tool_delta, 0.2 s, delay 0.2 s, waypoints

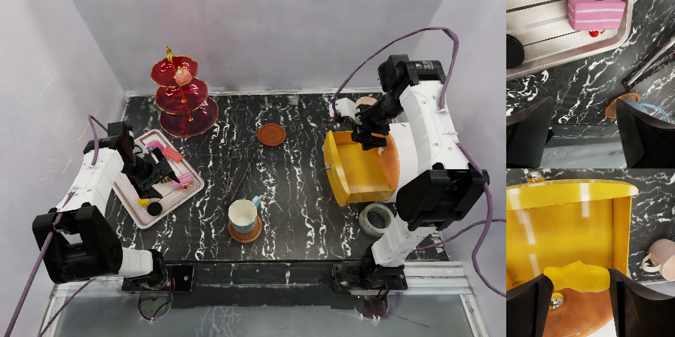R 293 616 462, -32 94 13, 1 -13 99, 56. L -279 730 376, 24 94 25, 77 -34 54, 66. Camera 848, -2 86 51, 100 2 0

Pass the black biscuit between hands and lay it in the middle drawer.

R489492512504492499459 L509444512527503501501
